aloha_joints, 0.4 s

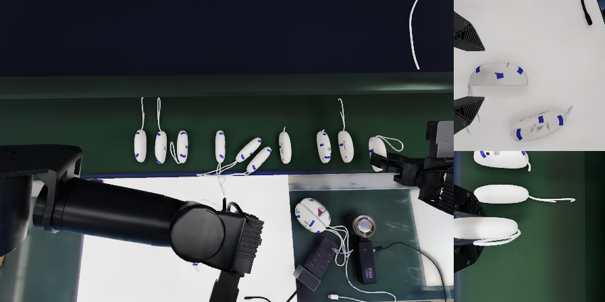R joints 30 -47 -4 -102 -51 40 -6, 283 -435 63, 42 0 -91, 1 -100 0, 29. L joints -42 22 -110 -107 -62 -5 -76, 95 -13 68, 0 1 -100, 31 95 1, 62. Camera 165 19 752, 20 -3 -98, -2 -100 2
[-0.732, 0.387, -1.912, -1.861, -1.084, -0.092, -1.329, 0.61, 0.525, -0.816, -0.070, -1.787, -0.894, 0.693, -0.111, 0.29]

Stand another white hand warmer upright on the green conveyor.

[-0.705, 0.345, -1.930, -1.729, -1.104, -0.100, -1.244, 0.61, 0.299, -0.759, 0.085, -1.573, -0.801, 0.663, -0.046, 0.19]
